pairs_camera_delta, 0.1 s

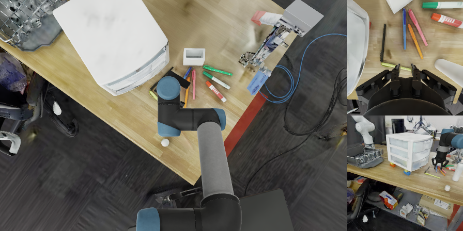R -16 -67 1153, 0 8 100, 84 53 -4, 33. Camera 1217, 0 -8 -100

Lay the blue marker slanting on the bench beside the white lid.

position x=+33 y=-54 z=+1 rotation rx=-0.1 ry=-0.2 rz=-1.7 grip=+1
